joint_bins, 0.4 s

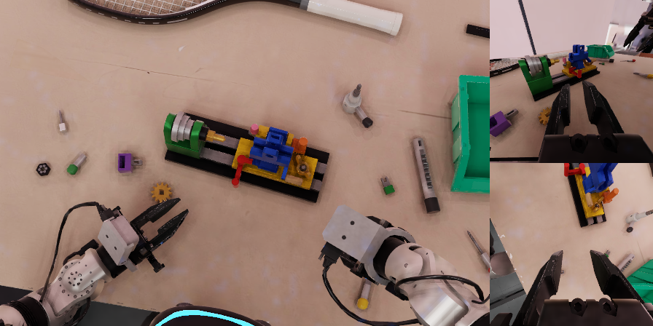R joints -88 -95 89 -37 63 36 19, 244 -134 102, 32 41 -86, 93 -32 19, 41. L joints 1 59 -46 -1 -41 -47 -6, 236 115 69, 77 -64 4, -64 -77 2, 18. Camera 81 -19 936, 27 6 -96, 22 -98 0

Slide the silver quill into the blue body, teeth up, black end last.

152 103 141 143 145 91 104 132 128 128 128 128 128 128 128 56
